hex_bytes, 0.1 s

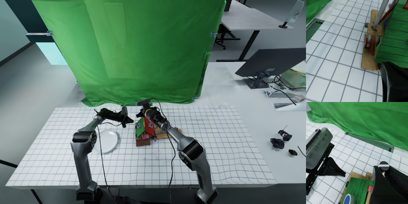R -78 705 535, -35 64 68, 89 0 46, 14. L -173 814 512, 75 64 13, 24 -9 -97, 0. Camera 899, -1 76 65, 100 1 0

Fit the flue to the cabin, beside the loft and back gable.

8007FF8007977F5859FFF800800800800800800FFF
